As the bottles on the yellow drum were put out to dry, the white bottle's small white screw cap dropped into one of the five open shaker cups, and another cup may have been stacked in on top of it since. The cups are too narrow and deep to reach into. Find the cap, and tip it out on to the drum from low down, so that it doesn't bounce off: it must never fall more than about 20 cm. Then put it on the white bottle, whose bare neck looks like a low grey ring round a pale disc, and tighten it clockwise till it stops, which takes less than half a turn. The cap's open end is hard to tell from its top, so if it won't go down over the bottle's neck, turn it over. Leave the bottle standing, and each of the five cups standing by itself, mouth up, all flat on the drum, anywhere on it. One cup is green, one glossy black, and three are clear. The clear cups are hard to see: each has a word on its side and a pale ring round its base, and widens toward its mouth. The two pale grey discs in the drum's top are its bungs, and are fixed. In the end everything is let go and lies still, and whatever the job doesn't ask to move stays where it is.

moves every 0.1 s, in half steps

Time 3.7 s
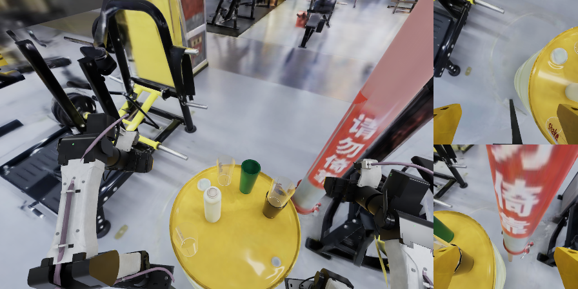C548 R609636336505555583600503492094 L431635349503587550600500495094

L525502494505504503500
L548504488511508503500
L579504478522512505500
L593498468531512507500
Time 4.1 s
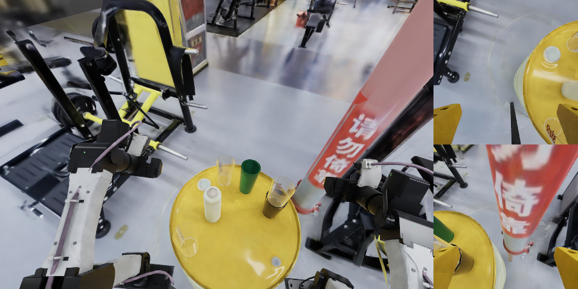C548 R609636336505555583600503492094 L442638347506584554599502485094

R478508493496502501500 L596500463532512504500
R457514486492504502500 L587504468530508503500
R440520476490508502500 L579510471529504501500
R441520472492514502500 L576512474529504501500
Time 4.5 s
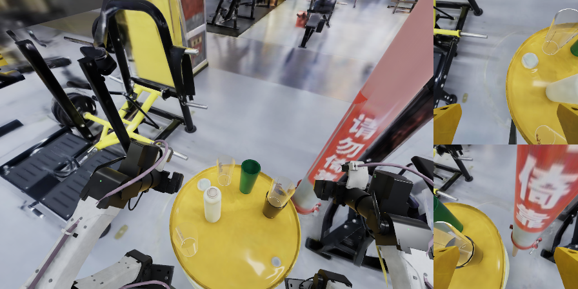C548 R598639334500560580600503498094 L461640341514574566596507472094

R449522470492520502500 L572510473531502500500
R455524470492524502500 L570508474532502498500
R462522473494526501500 L569508472534502497500
R464520474497526503500 L571508472536502495500
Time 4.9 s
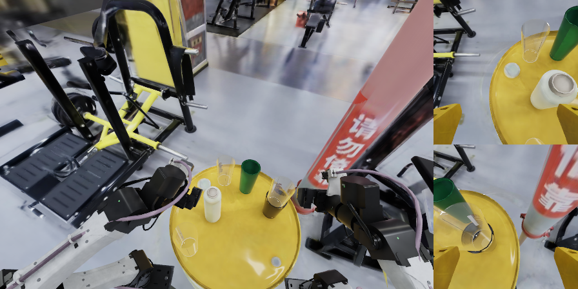C548 R585644329500565576600503498094 L477643335523563574592512462094

R466520473499526502500 L576508468540502494500
R463520476500526502500 L582508465542502493500
R460524479502526501500 L590510456544500493500
R457528486504528499500 L599514452546500494500
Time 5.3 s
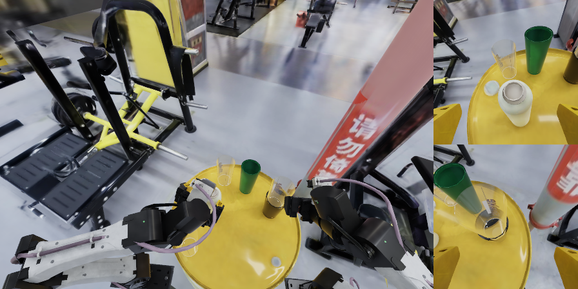C548 R574649323501568573600503496094 L497645326536544582587515454094

R451540488507528496500 L603526449544496495500
R445544487511530495500 L600538448543492497500
R458538498514530497500 L592552458536488495500
R470526514518528499500 L586562466532488494500
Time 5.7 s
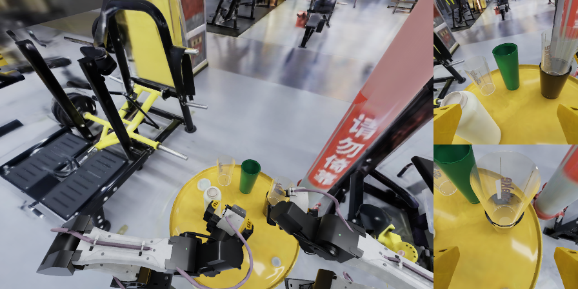C548 R563659320511570571599496489094 L520653316541524588588516454094

R492516535519522501500 L576576481525486494500
R502508549519514501500 L572588490520488497500
R513502536512508497500 L569596503514492498500
R517500518506504490500 L570602509512494499500
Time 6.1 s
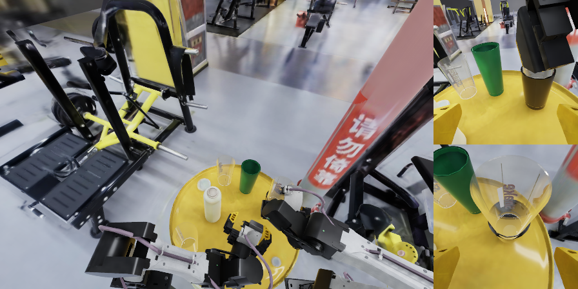C548 R562662325513566574599500483094 L535668314540512591591509459094

R511496510504502493500 L579608519509498496500
R508494508505504495500 L590610529507500494500
R508494508505504497500 L597596550506504492500
R508494508505504497500 L601582563505508488500
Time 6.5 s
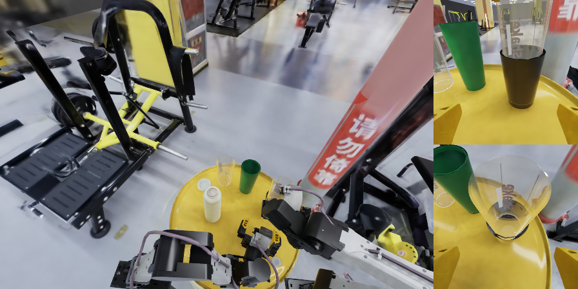C548 R562662326514566574599498483094 L549687319540506591592503460094

R508494508505504497500 L583554566505508495500
R505496505 L565532562504508499500
R503498503 L543502539503508497500
L529492517503506495500
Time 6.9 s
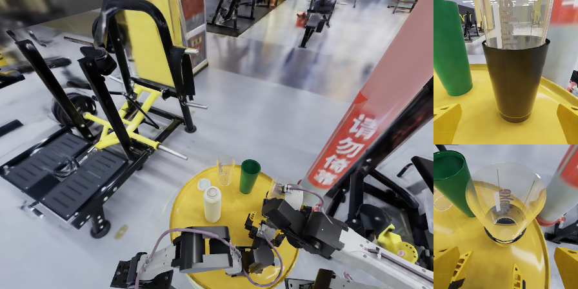C548 R563661326516564575598497482094 L557693328541505591591502459094

L518494506502506500500
L516496504
L514496505
L512496505
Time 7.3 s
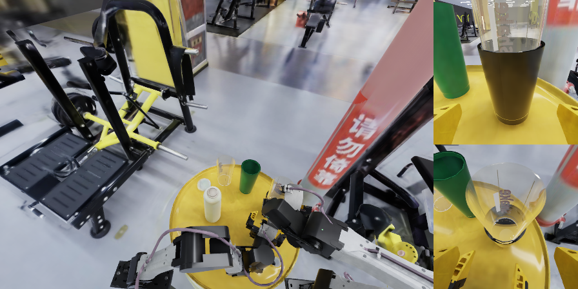C548 R563661327516564575598497482094 L558693328543505590590502457094

L507498504
L503502505
L501500504
hold
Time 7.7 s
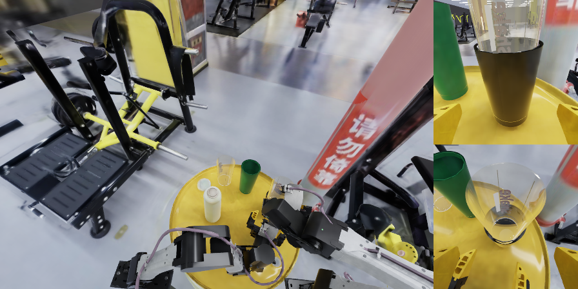C548 R563661327516564575598497481094 L559693328543505590590503457094

hold
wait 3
R503508522 L512500522
R506518546 L523500544
R510528557 L530504560
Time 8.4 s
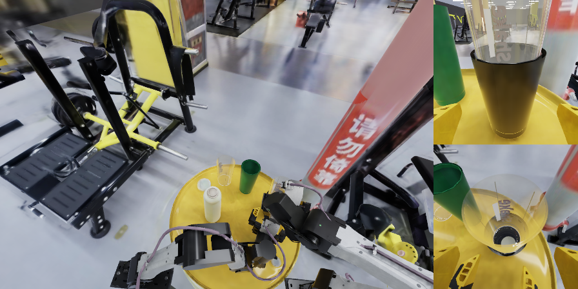C548 R564661333517561577597501477094 L561692333542503591591500458094

R508534556492492494500 L531510564
R504532547490488494500 L530512552
R500528539490488494500 L529510542
R497524530491488496500 L524508531
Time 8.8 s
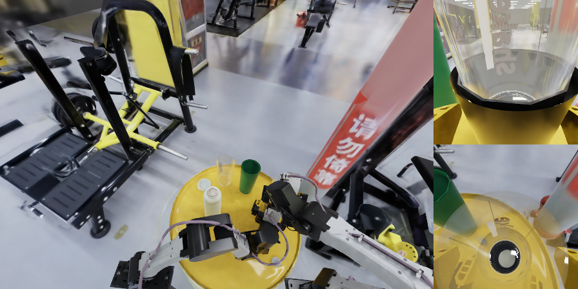C548 R566665341519562576597499477094 L565693342541503591591501458094

R496520524493490498500 L520508524
R493514512494490500500 L511508512
R493510504494492500500 L507510502
R491506498496492501481 L504510499499502504477
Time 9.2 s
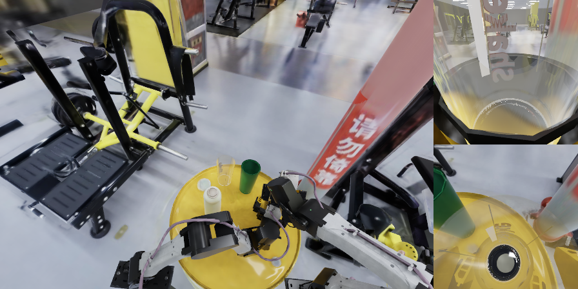C548 R567667344518563576598497479094 L567692345543503590590500457094

R491504498497494503481 L502510500499502504477
R491502498497494503491 L502510500499500504488
R491502498497496503492 L500510500499500504488
R491502498497496503492 L500508500499500502488
R491502498497496503492 L500510500
R491482498 L500508498
R493462498 L500508500
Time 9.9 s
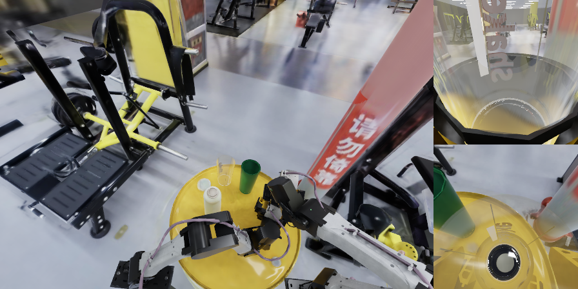C548 R567667344518564575598497479084 L568692345543504590590501457083

R492434500 L498508499
R489408505505496503490 L496510501
R488380509509494502490 L491514506
R485354512516494504490 L486520510500498506490
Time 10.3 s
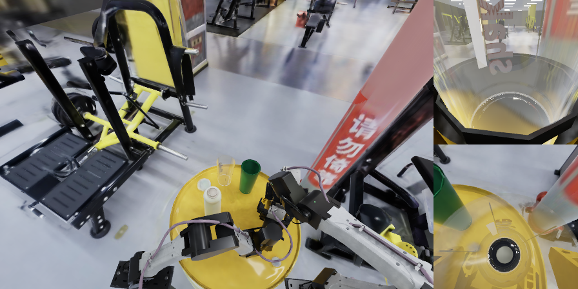C548 R568660343519569570598493480084 L569691344544503590590499456083

R485350514518496508490 L484524510500498508490
R490378511516500504490 L487508505
R494422508511500501490 L491508498
R494452508511500501490 L493508498
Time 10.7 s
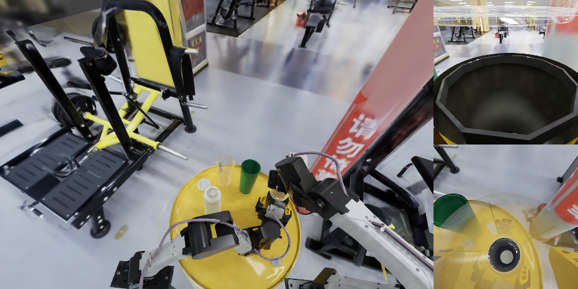C548 R566645344516567573598497482084 L569692345544503590590500456083

R497468505508502500490 L493508498
R497470505508502500490 L493508498
R497468505511502501490 L495508497
R497466505511502501490 L495506497
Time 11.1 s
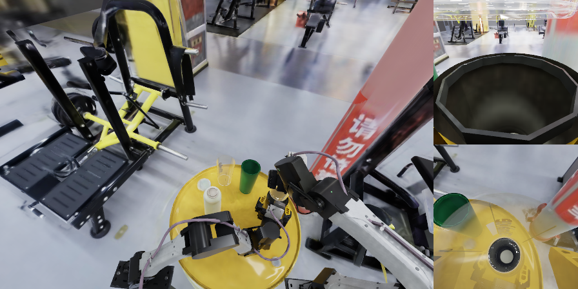C548 R566645344515567573598497483084 L568692345544503590590500456083

R501472504511502501490 L495506497
R503478503508504500490 L496508499
R505488503506504499490 L495506497
R504488501 L496506499
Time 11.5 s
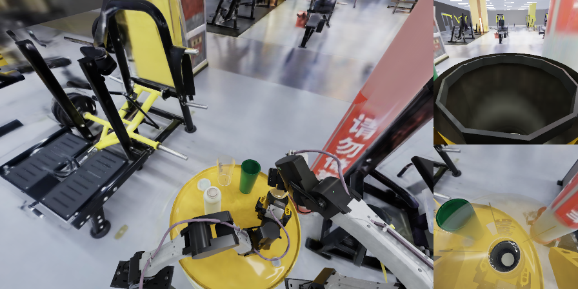C548 R566642344516565574598497482084 L568692345544503590590500456083

R504494501 L496506499
L496506499
L495506497
L495506497
R482500527496476501490 L495490495
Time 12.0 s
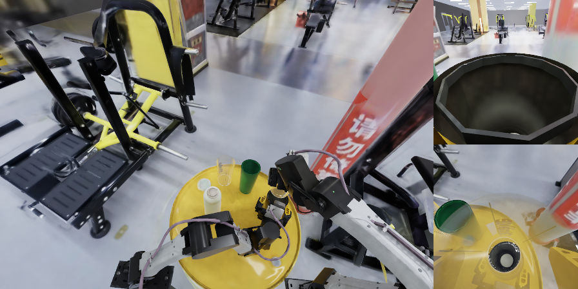C548 R566641345516564575598497482084 L568692345544503590590500456083

R464502553492454500490 L491474490
R472518575488434495490 L484460461494498500490
R481540587485420491490 L479450433491500496490
R497574579484420487490 L475448403473504484490
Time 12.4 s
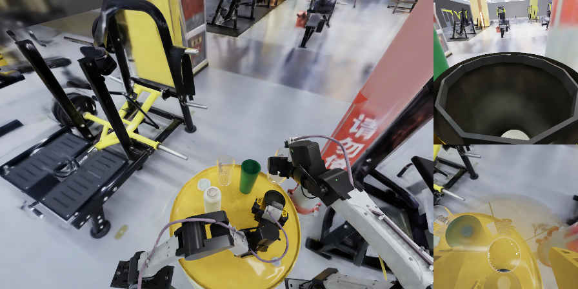C548 R566639359498562579600499503084 L563692341543511590590505457083

R501600568482422488490 L481448377458508474490
R498632542481436490490 L481436362440514458490
R496656524480448493490 L482430358428516444490
R488668503479462497490 L484430357416514437490
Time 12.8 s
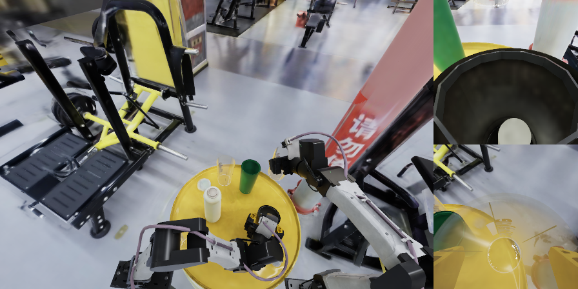C548 R570653369484563576596493526084 L553692322545536581588496453083

R486666493482472501490 L493430353407510433490
R488654485482482503490 L498430354405504434490
R493640479480486503490 L500426355403500436490
R497614478482490503490 L506434377414496446490
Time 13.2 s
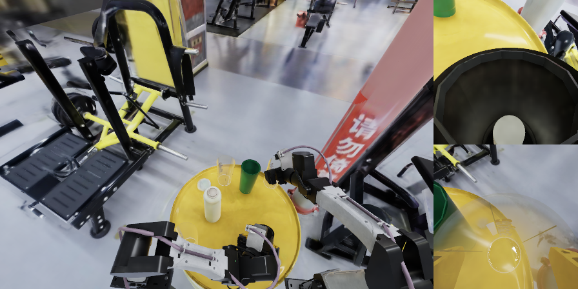C548 R569671370480565573594493532084 L546692302553561559585465460083

R498596478484492502490 L509438397424494451490
R498582478486492503490 L515462430445494460490
R499578480486492503490 L515482453459496467490
R498576478484492502490 L519486470463498470490
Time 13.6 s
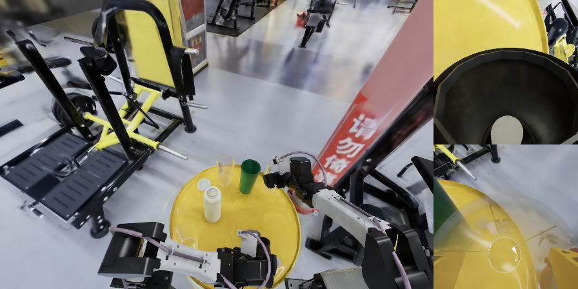C548 R569678370480566573594493533084 L544695293556570544582450474083

R500576475484494502490 L524476480462498471490
R498564478484494504490 L528476487447496470490
R498554478486494503490 L525486494430496470490
R499546480486494503490 L525492494420498471490
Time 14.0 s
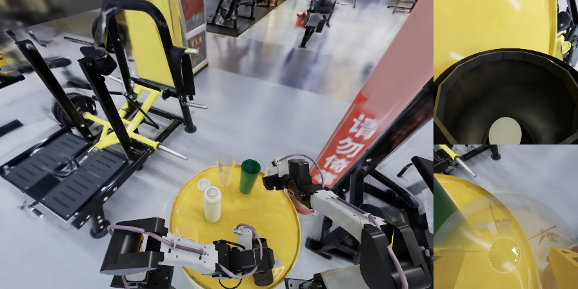C548 R569681370480567572594493533084 L544700295560575530579440491083

R499544480486494503490 L524496488416502470490
R498544478486494503490 L527486483423504472490
R499544480486494503490 L528478480430506475490
R499538482488494503514 L530466482436506475490
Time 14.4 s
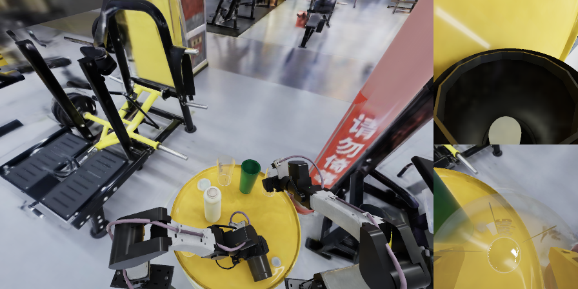C548 R569685368478569569594495534085 L542705297563577505576437517083

R499522488494496501511 L533458485442504474490
R498508492498496500508 L532452488446504475490
R499506496 L531450490448504476490
L527452493451504479490
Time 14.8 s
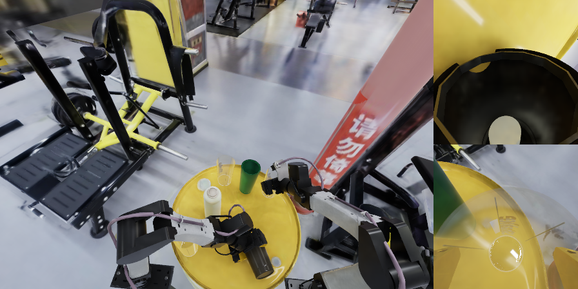C548 R568687367476570567593496536093 L543704298568572488571438533083

L527454493454504481490
R508498482 L528456489465504484490
R515492463 L530458486478504485490
R523478443 L531460484484504487490
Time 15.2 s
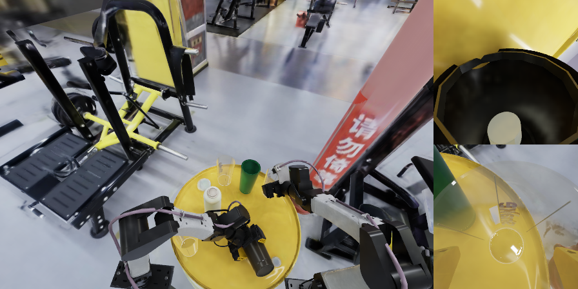C548 R570689363477572566593497536093 L542703299570568479569441542083

R525460436 L531462484489504488490
R523458438507500502500 L530462486491504488490
R521466443 L530462488491504488490
R511478464 L530462488491504488490
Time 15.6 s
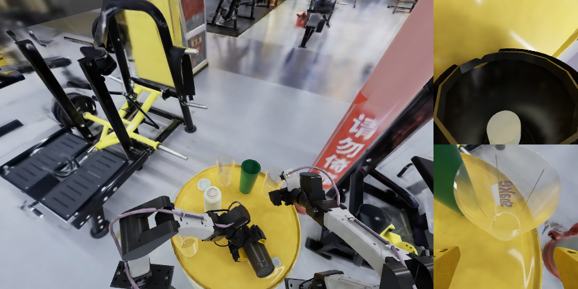C548 R574683353477570567593497535093 L543703298571567476569442543083

R504486484 L529464491495504489490
R499492496 L524466498499502490490
R501496496 L519472501502502491490
R501496496 L512482499502502493490
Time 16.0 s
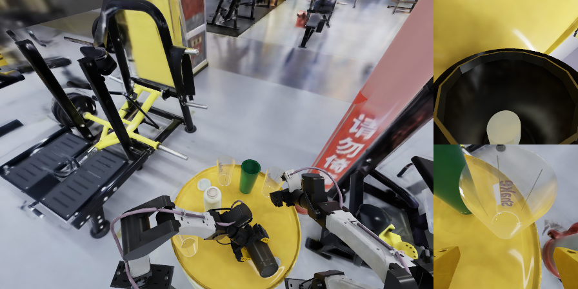C548 R574683352476570568593497536093 L545700298572564474568442545083

R501496496 L506488499503502495490
R501496496 L504490499
R500494498 L502492501
R500496498 L502492501
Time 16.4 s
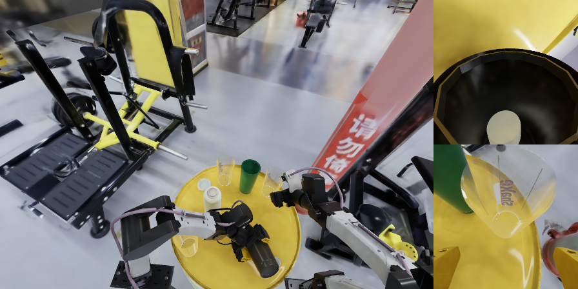C548 R574682352476570568593497536093 L546700297573564474568441545083

L502492501
L502492501
L502494501
L502494501
L500494502
L500494502
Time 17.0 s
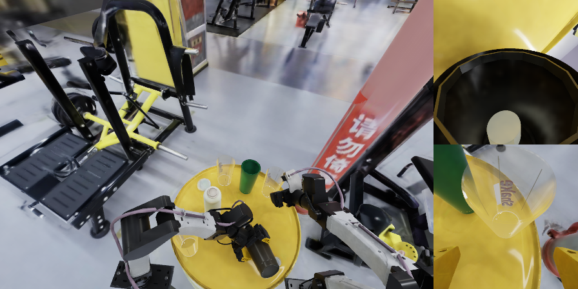C548 R574682352476570568593497536093 L546699297573563474567441544083

L500496502
L500496502
hold
hold
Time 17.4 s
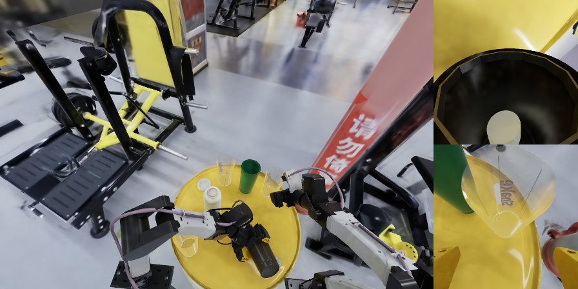C548 R574682352476570568593497536093 L546699297573563474567440544083

hold
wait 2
L505500503493498506490
L509498504485498514490
L512500505476498519490
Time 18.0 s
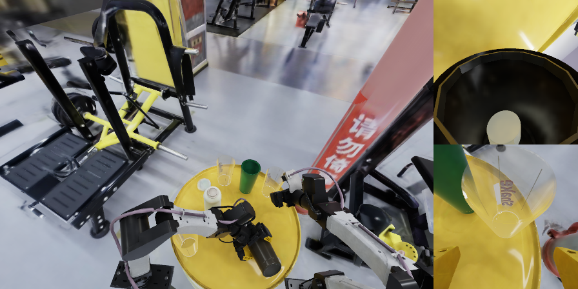C548 R574682352476570568593497536093 L548696298571564473569443545083

L511508503471500522490
L509522502465500525490
L503530505462500528490
L504530509461500524490
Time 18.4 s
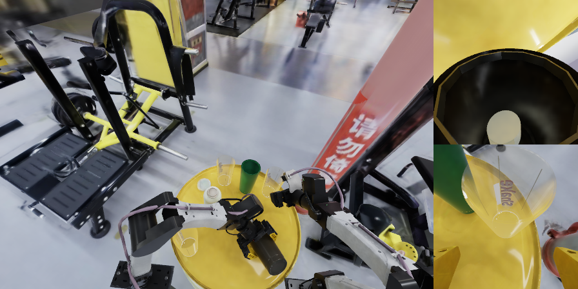C548 R574682352476570568593497536093 L550694298564567463575457550083

L506526509460502523490
L503524505460502521490
L502524501461504518490
L498524500470502514490
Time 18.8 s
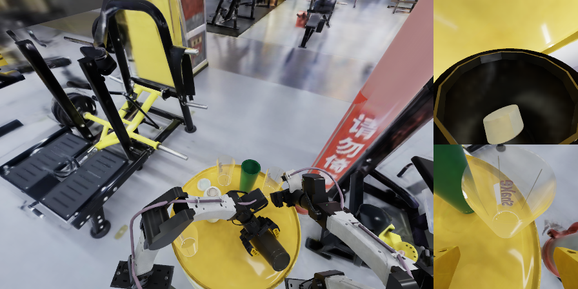C548 R574682352476570568593497536093 L553693299558566452579470554083

L494528500480500509490
L489530499486500510490
L488532501486498510490
L488532503488498509490
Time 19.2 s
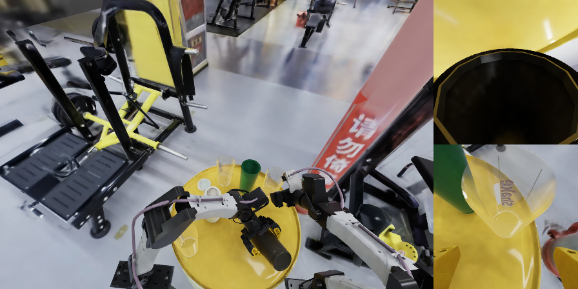C548 R574682352476570568593497536093 L553693299558564449579472555083

L488534503488498511490
L490530501490498511490
L494518500493498506490
L498506500
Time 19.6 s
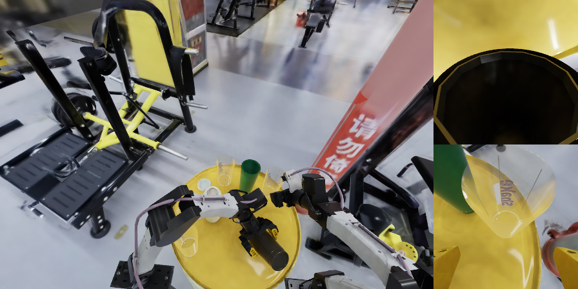C548 R574682352476570568593497536093 L552697299555564447580477556083

hold
hold
hold
hold
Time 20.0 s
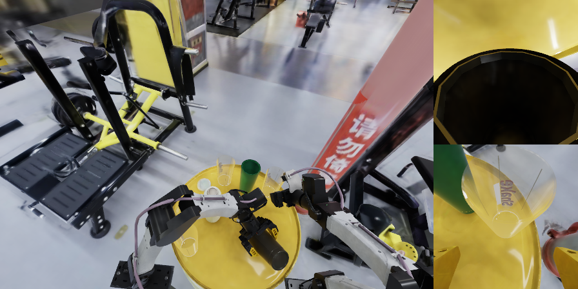C548 R574682352476570568593497536093 L552696299556564447579478556083

L498492509515498502490
L496480517528498505490
L496468517550500502490
L503448518572504492490
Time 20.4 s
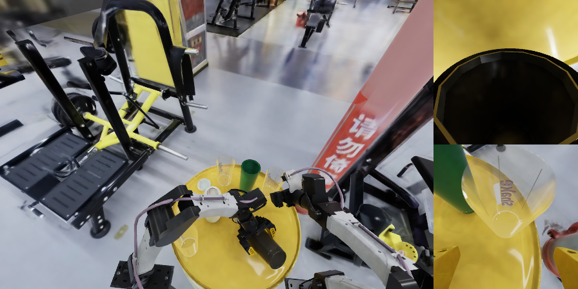C548 R574682352476570568593497536093 L550698301553572455580476556083

L503438512589508486490
L497448503595510486490
L482470501599508493490
L475482506600506497490
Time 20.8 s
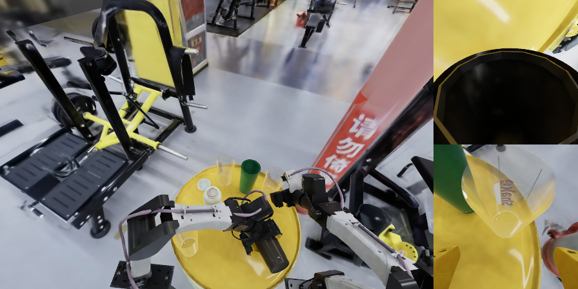C548 R574682352476570568593497536093 L551691300558580484579449534083

L472480511603506499490
L473470515604506496490
L469464514607504498490
L467460515607502498490
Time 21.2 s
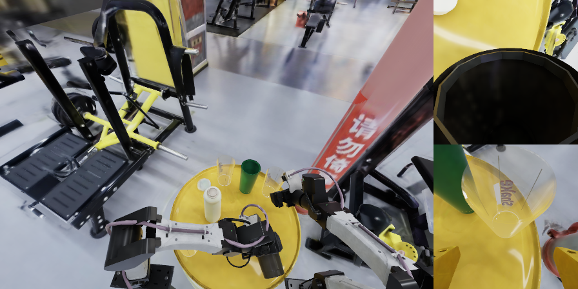C548 R574682352476570568593497536093 L549689297561577516578438501083

L465458515609500499490
L461456518609498499490
L456456515610494503490
L452454514609492505490
